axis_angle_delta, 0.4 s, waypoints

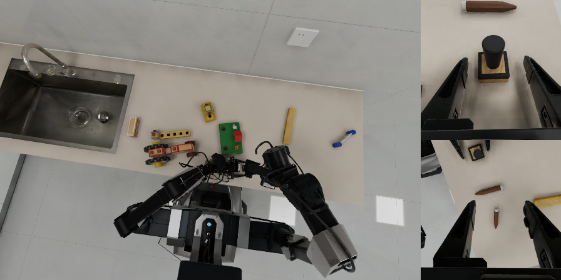R 288 -177 233, 22 12 -97, 96 -18 20, 49. L 289 -130 21, 7 -94 -34, -100 -8 1, 55. Camera 239 20 950, 18 3 -98, 13 -99 -1

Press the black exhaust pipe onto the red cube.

right position: 0.0 0.0 0.0; gripper: 5.0
left position: 0.1 -0.5 -0.4; rotation: -0.74 -0.66 -0.15 0.3; gripper: 5.6
